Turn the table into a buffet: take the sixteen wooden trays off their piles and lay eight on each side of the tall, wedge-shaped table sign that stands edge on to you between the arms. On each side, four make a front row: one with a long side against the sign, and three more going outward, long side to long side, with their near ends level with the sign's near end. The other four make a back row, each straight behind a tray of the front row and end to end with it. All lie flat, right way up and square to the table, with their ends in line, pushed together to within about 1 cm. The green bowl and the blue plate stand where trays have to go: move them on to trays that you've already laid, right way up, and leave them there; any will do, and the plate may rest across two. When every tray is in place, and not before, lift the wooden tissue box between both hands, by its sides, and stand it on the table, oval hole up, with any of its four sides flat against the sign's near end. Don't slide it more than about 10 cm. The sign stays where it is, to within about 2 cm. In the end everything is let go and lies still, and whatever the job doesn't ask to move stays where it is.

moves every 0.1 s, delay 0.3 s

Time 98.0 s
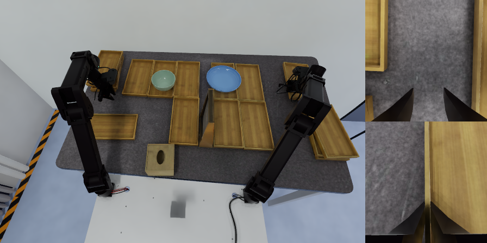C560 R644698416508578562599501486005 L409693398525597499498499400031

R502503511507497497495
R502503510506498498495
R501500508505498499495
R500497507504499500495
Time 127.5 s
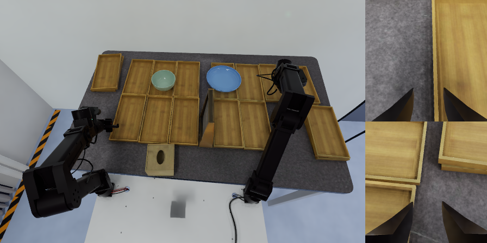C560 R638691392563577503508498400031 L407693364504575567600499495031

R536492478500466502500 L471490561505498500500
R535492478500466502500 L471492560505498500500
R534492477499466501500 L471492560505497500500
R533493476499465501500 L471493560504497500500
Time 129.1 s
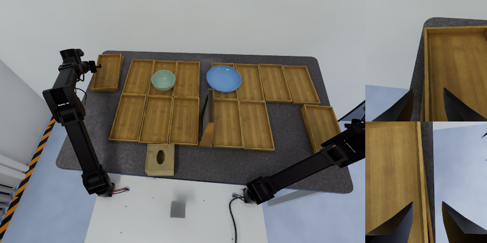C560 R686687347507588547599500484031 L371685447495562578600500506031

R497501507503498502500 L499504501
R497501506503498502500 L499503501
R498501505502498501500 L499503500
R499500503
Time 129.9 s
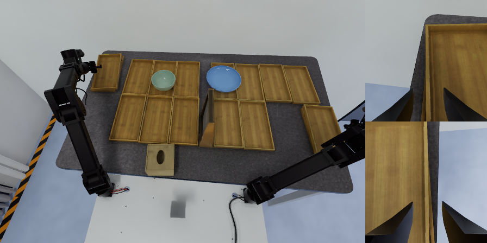C560 R685687349504587548599502488031 L371687448495563578600500507031

hold
R501511503 L499511505
R501522506 L498522509500499501500
R502526508 L499528511
R503525509 L500524513
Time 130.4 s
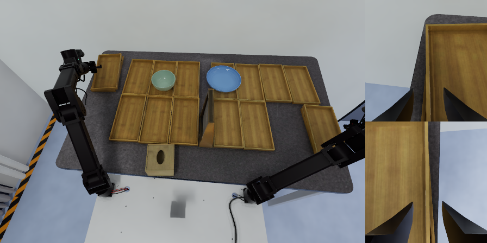C560 R685688349504587549599502488031 L371687448495563578600500507031

R503521507 L500514512
R502518504 L500509509
R501509502 L500503506
R501504500 L501499504
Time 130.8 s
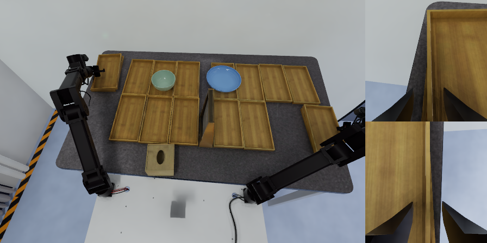C560 R685697352504587549599501490031 L370698452494564577600500508031

R501502499500502500469 L501497502501500500469
R501501499500502500469 L501497501500500500469
R501499499500501500482 L501497501500500500482
R501497499500501500495 L501498501500500500495
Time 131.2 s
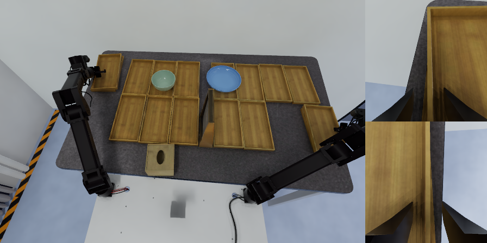C560 R685701353504587549599501489024 L370700453494563577600500508024

R501498499500501500495 L500498501501500500495
R500498500500501500495 L500498501501500500495
hold
hold
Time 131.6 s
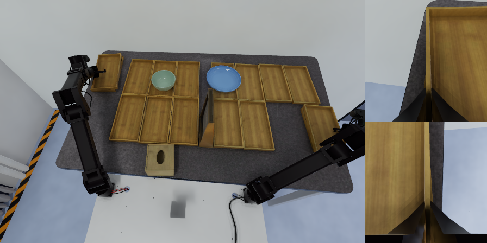C560 R686701352504587549599501489005 L370700453494563577600500508005

hold
hold
hold
hold
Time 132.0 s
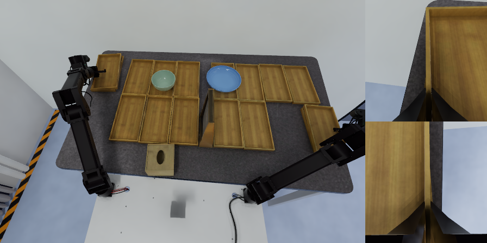C560 R686701352505587548599502488005 L370700453494563577600500508005

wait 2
R500492500 L501490500
R500484500 L500480500
R497473500 L501469496
R494467500 L501460492
R485473500 L501465478501502501495
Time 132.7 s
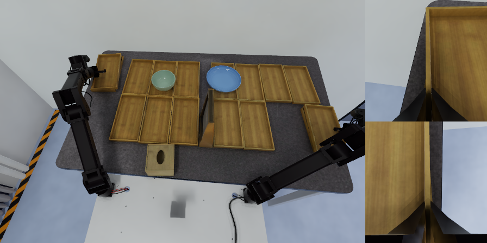C560 R686700352505587549599501488005 L370700453494564577600500508005

R477480501500499501495 L502478465
R465492503500498501495 L503492453500504500495
R459499505 L502495447501504500495
R452501506500498499495 L504494440502505501495
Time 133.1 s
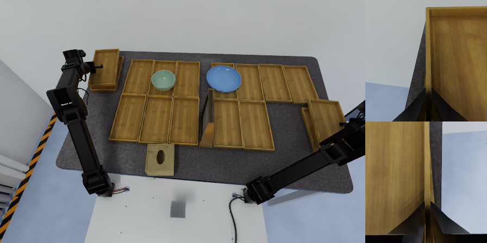C560 R683689352505587549599501488005 L371689448494563577600500508005

R448500506501498499495 L505493436503505501495
R449500506501498499495 L506493433503506501495
R453500506 L506495432503506501495
R465508506501499498495 L507496432503506501495
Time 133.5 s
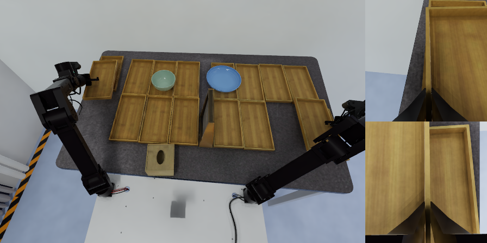C560 R665688354502587549600503491005 L371689425497565576600500505005

R475515506 L507496433502506501495
R487525507 L507502444502506501495
R493530508 L508508455502506501495
R498527508 L509520471501505500495
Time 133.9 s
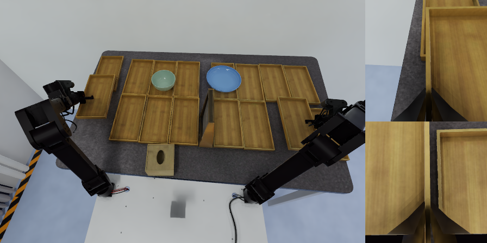C560 R647690357501587549600503493005 L372689397500564577600500500005

R501524506 L509526483502504500495
R502517505 L507525494502503500495
R502514504 L506522499
R501508502 L504514502
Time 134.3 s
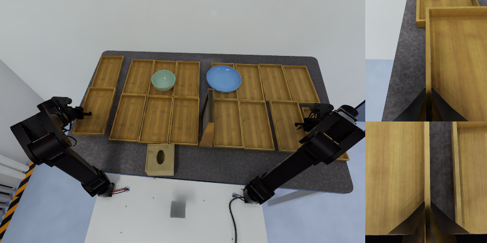C560 R643699359502587550600502493005 L373695381502564577600501496005

R501505501 L505511502
R501503501 L504505501
R501503501 L503501501
R501503500 L503499500
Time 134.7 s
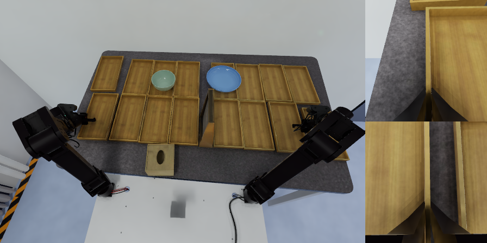C560 R643703360502587550600501493005 L374704380503564577600501495005

R501503500 L503499500
L503499500
L503499500
L503499500
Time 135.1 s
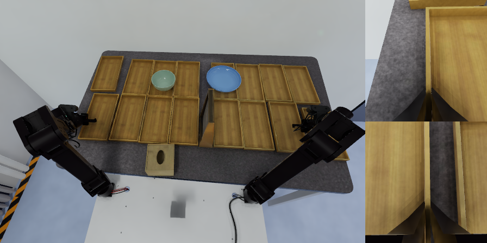C560 R643703360503587550600501493005 L374705380503563578600502495005

L503499500
L502500500
hold
hold
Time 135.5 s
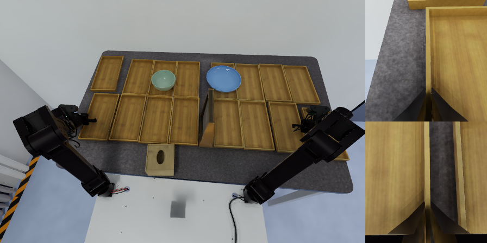C560 R643704360503587550600501493005 L375705380503563578600501495005

hold
R497500505 L502500500
R495500510 L504500500
R495500510 L503500500
R497499508 L502500501
R500501503 L500500501
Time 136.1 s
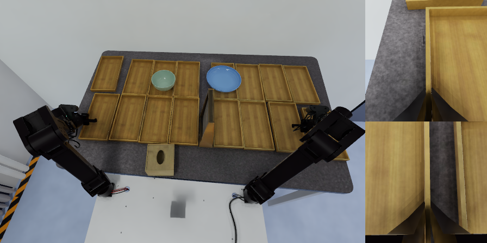C560 R643704361503587549600501493005 L376705380504563578600500494005

R501502502 L499501501
R501501500500500500521 L498501500500499501521
R501500500500500500521 L498501500500499501521
R500500500500500500515 L498502499500499501516
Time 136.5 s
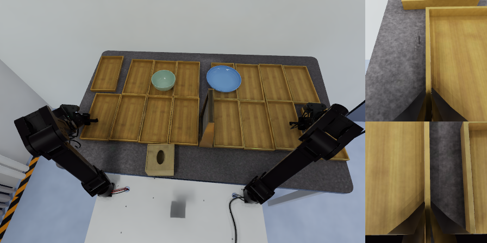C560 R642704364502587550600501493005 L377705380505563578600500494005

L498503498
L498503498
L498503498
L498503499
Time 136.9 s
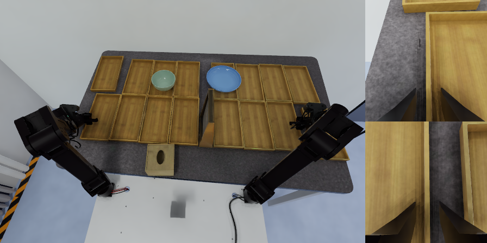C560 R642704364503587550600501493025 L377704381505562579600500494025

R500496497 L499498497
R500491496 L499492495
R500484494499500500507 L499485492499500500506
R501478494500500500507 L500482490499501500506
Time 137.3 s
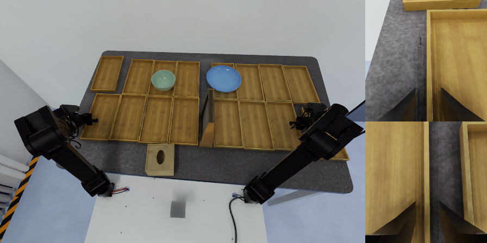C560 R642704364503587550600501493025 L377705381504562578600500494025

R502473492 L501477491
R504470490 L501473492
R515475488 L500478504497501499500
R525483488 L499485516494500499500
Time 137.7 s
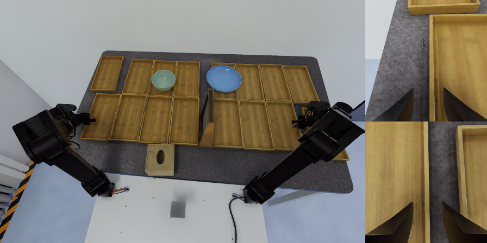C560 R642699362503587550600501492031 L376699378503563578600501495031

R542493485 L496493533491499499500
R553498484498500501500 L493497543489498499500
R559499483 L492498550488498499500
R558499484 L492499551487497499500
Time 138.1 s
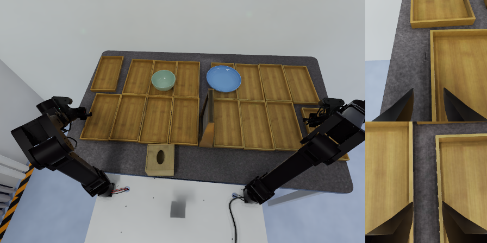C560 R650690359504586550600501492031 L375691382503566575600502494031

R549500486 L492500547487497498500
R542502486 L493501543487497498500
R528509492 L494502537488498498500
R518517496 L496502534488498499500
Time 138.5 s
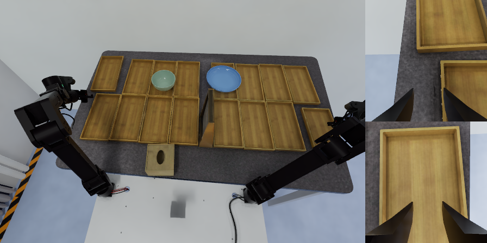C560 R674688353505587550600500490031 L372689402502575566600502496031

R506514499 L496504530489498499500
R500506499 L497505527490498499500
R498500499 L498512520492499498500
L499517515494499498500
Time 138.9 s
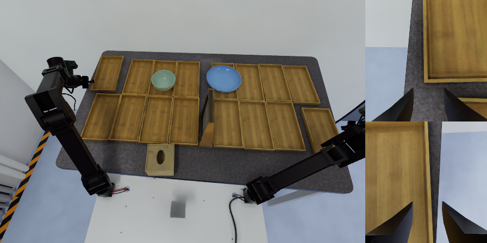C560 R686692350504587549600501491031 L370688419500583556600501498031

R499501498 L500514507496499499500
R499501498 L501508501
R499501498
hold
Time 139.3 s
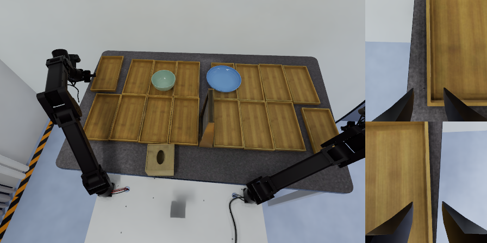C560 R686692350503587549600501491031 L369691427500587550600500499031

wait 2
R501513502 L500512504
R503525504 L500523507499501500500
R503530506499499500500 L500531508
R503529508 L501531507
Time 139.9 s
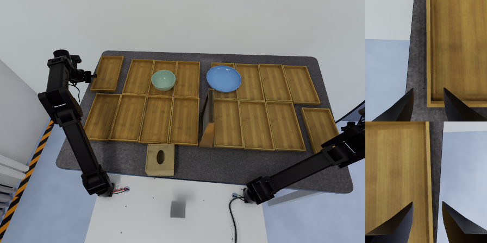C560 R685693349502587549600502492031 L369692427500587549600501499031

R502522508 L500521507
R502517506 L500517505
R502508503 L499510503
R502503502 L499506501
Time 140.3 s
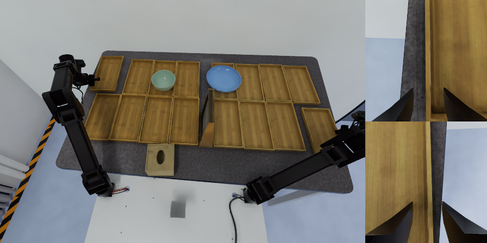C560 R686703351501587549600503493031 L369702430500588548600500498031

R501502501500500499468 L499503500500500500469
R501502501500500499468 L500501501500500500469
R501501501500500499482 L500502500500500500482
R501500501499501499495 L500502500499500499495
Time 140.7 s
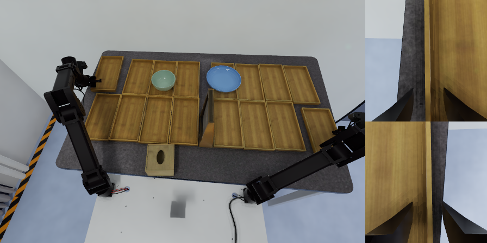C560 R686706352501587549600503493024 L369705431500588548600500498024

R500500501499501499495 L500501500499500499495
R500500500499501500495 L500501499499500500495
L501501498
L500501498
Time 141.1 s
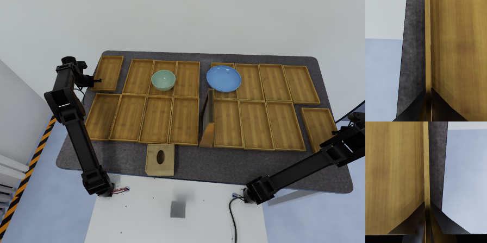C560 R686706352502587549600502494005 L369705431500587548600501498005

L500501499
hold
hold
hold
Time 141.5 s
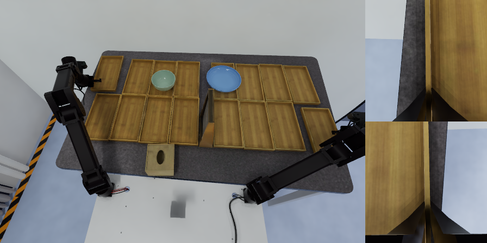C560 R686706352502587549600502493005 L369705431500588548600500498005

hold
hold
hold
hold
hold
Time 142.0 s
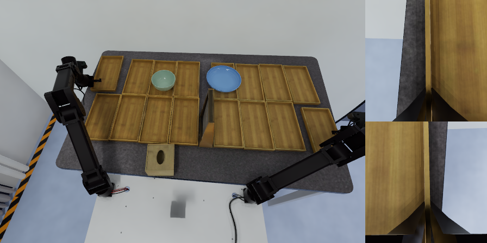C560 R686706352502587549600502493005 L369705431500588548600500498005

R500493500 L501494499
R500486500 L501487499
R493481504 L507482498500501500495
R487479510 L513478497502502500495
R481483515503499500495 L519481497503504500495
R480487519504499499495 L522484499504505500495
R487497516504499498495 L515492504505504500495
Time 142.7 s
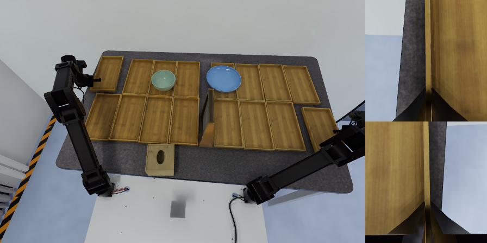C560 R685703351502589546600503492005 L370703429500589545600500499005

R495504512503499498495 L508499506506502500495
R501504507503500498495 L503501506506501500495
R502503506503500498495 L502501505504501500495
R501500506503499499495 L501498504503501500495
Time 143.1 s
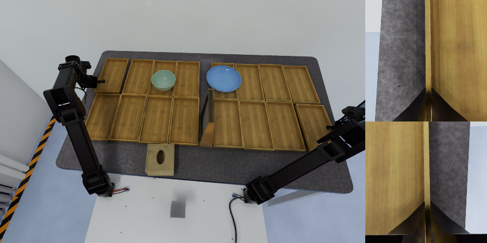C560 R678703356500589546600503493005 L377703426502590544600500495005

R501497505503499499495 L501496503
R500496505503499499495 L501496503
R499496505503499499495 L501496503
R499496505 L501495503
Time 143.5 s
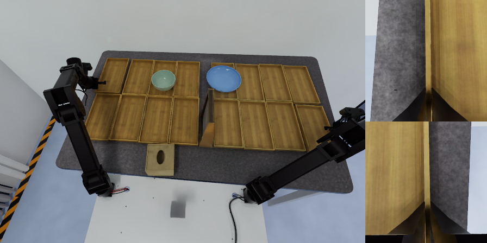C560 R679705356502588547600502492005 L377704426502589546600500495005

R499495504 L501495503
R499495503 L501495503
R499495503 L501495503
R500496503 L501496502
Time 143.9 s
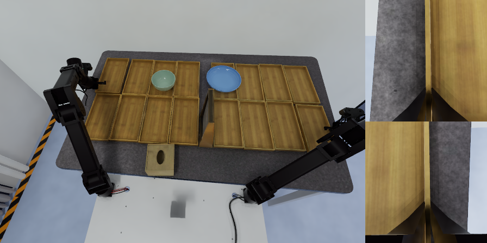C560 R679706357502588547600502492005 L377705426502589546600500495005

R500497503 L501496502
R500498502 L501496503
L500496503
L500497503
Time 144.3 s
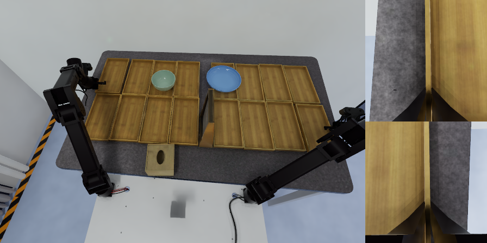C560 R679705357502588548600502492005 L377705426503589546600500494005

L500497503
L500497503
L500497502
L500498501
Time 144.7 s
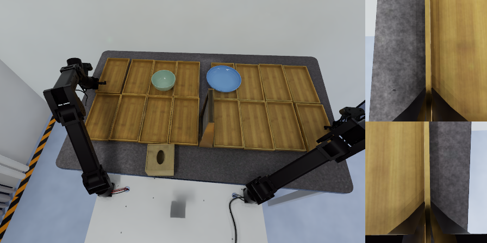C560 R679705358502587549600502493005 L377704426503589546600500494005

hold
hold
hold
hold
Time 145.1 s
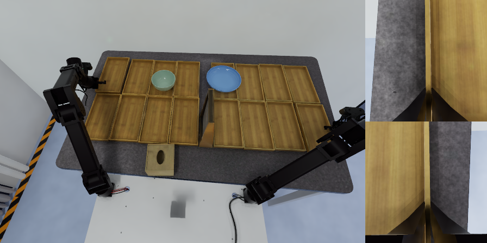C560 R679705358502587549600502493005 L377704427503588547600500494005

R498500503 L503501497
R496500506 L507501494
R495500507 L507501495
R495502505 L506501497
R498503502 L502502498
R500503500 L500503499
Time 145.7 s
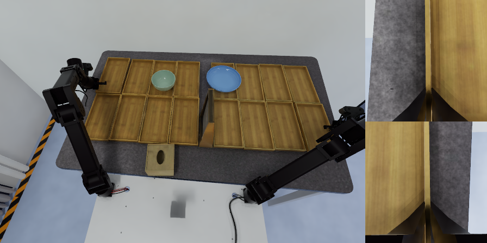C560 R678704359502587549600501493005 L379704426503588547600500493005

R500502499499501501521 L499503500500500500521
R500502499499501501521 L499502499500500500521
R500503499499501501515 L499504497499499501516
R500506497 L497506495497498501500
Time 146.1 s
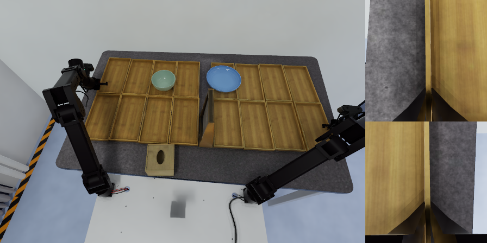C560 R677704360502587550600501494008 L380704425504588548600500493007

R500506497 L497508494496498501500
R500505497 L498508495496499501500
R500505497 L498507496
R500499497 L499499497
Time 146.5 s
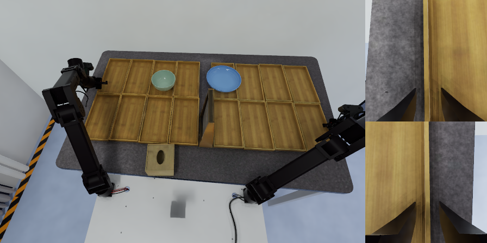C560 R677703361502586550600502493025 L380702426504586550600500492025

R500493496 L499492497
R501485495500500500507 L499484496500500500506
R501478494500500499507 L499477495501500500506
R496470493 L501469490501501500500
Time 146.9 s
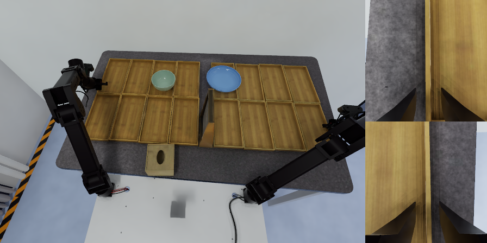C560 R677704360501587549600502493025 L380704425503588547600500493025

R491465493500498498500 L505467486501503500500
R474468493500494498500 L518474472501510500500
R459474493499491499500 L528483461502516499500
R444476495499488499500 L538488452503522499500
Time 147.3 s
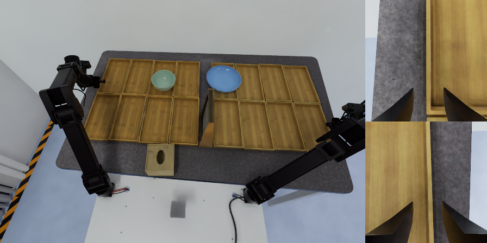C560 R676697358501587549600503492031 L380696422503588548600500493031

R436476497499486498500 L542488450504525500500
R434476497500485498500 L546489447505527499505
R434477497500485498500 L547491447505528499505
R434480494500486498500 L548492446505528498500
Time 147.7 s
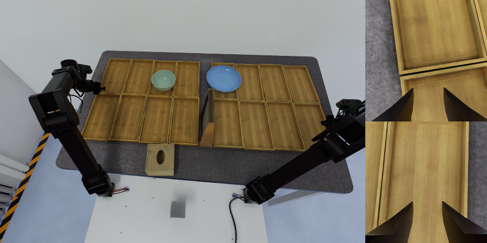C560 R659687355496588547600504502031 L390690405513588546597499474031

R433481492499486498500 L548492445504528498500
R433482489499487498500 L550492443503528498500
R433483486499487498500 L550492442503528498500
R434485481500487499505 L550493441503527497505
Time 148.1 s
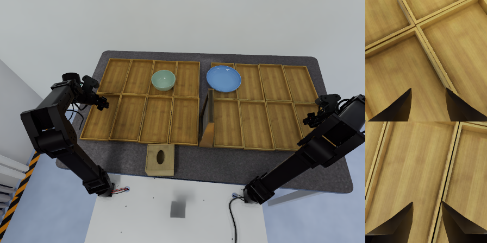C560 R633680355488589544598503520031 L405687384529585543583499445035

R435486479500488499505 L549494441503527496505
R435488476499488499500 L548494440502527496500
R436489474499489499500 L548494439501527496500
R437490470499490499500 L547495437501527495500
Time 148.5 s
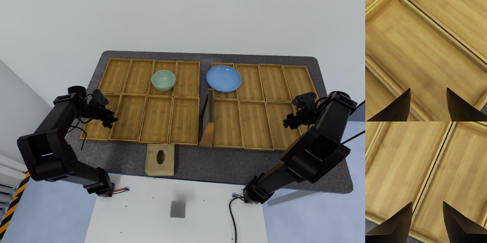C560 R607674350482590541593502537034 L422685361544584534561500420038

R438491468500490499500 L546496436501527495500
R439492466500491499500 L544497438500526495500
R441493464499491499500 L543497441500524495500
R445494464499493499500 L534503455499517496505
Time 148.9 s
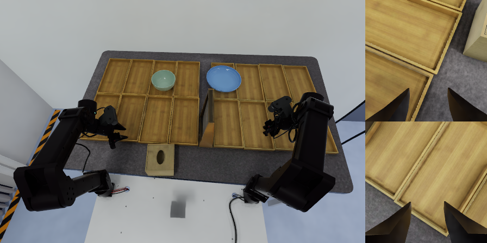C560 R582670341477590536586501551035 L438683338555581518531501405040

R448495465499494500500 L525508468498511497505
R454496469500496500500 L513506485499505498500
R460496472500497500500 L505501495
R464497475500498500500 L502499499
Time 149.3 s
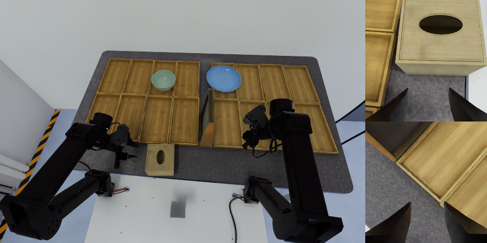C560 R558668329473591532577500564035 L451684318561579502502501400043

R465497477501498500500 L501500498
R463497478502497500500 L501500498
R460496479503496501500 L500499498
R452496477503494502505 L500499498
